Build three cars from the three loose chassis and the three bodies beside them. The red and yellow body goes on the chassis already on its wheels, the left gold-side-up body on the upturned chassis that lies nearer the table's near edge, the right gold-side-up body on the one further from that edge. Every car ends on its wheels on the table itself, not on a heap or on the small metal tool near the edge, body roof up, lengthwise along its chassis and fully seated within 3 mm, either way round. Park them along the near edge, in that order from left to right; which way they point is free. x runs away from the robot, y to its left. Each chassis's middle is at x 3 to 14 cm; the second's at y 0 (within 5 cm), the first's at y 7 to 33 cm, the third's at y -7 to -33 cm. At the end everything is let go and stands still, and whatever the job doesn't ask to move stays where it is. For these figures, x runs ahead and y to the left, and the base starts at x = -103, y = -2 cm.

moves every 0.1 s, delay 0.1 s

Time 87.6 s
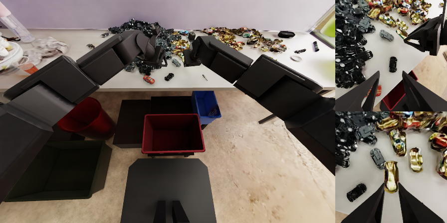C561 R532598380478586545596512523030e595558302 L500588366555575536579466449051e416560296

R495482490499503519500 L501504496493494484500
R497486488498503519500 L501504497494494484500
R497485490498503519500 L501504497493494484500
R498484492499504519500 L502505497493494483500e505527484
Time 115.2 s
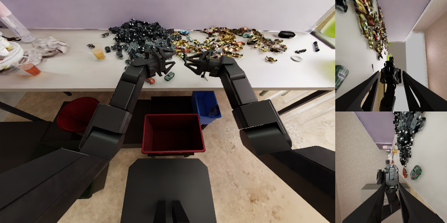C561 R526582364405504530505600501029e595590276 L515581369586500551500400499051e443596275

R500496498498502505500 L511502505
R501496500500501503500 L507501505
R500495500 L505502503
R500496501 L505502503
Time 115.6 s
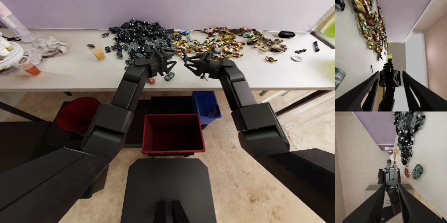C561 R526583364405502531502600499029e594591274 L516581370586499552500400499051e444596276

R500496501 L505502503
R500496501 L505502503
R500498501 L504501501
R500498501 L503501500
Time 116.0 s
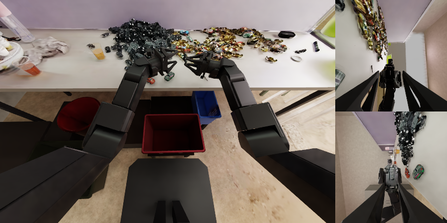C561 R526582364405501531501600500029e594591274 L517581371585500552500400499051e445596276

L502502500
hold
hold
hold
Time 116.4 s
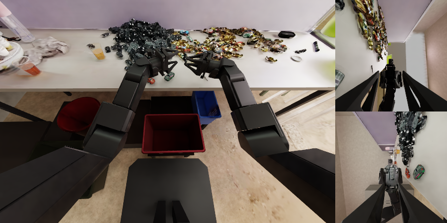C561 R526582364405500531500600500029e594591274 L518581371585500552501400499051e446596277

hold
L503501501
L506501501499499500500
L511502502
L513502501
L513502503
L510502503
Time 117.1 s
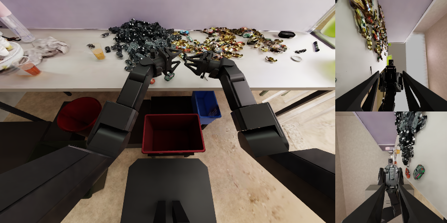C561 R526582364405500531500600500029e594591274 L522581372585500553500400500051e448596278

L507502502
L506502502
L506502502
L506501502
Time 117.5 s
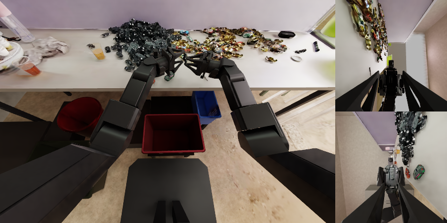C561 R526582364405500531500600500029e594591274 L525582373585501553500400500051e450595279

L507501502
L506501502e498496506
L504502501500500499495e496497504
L499502500500501500495
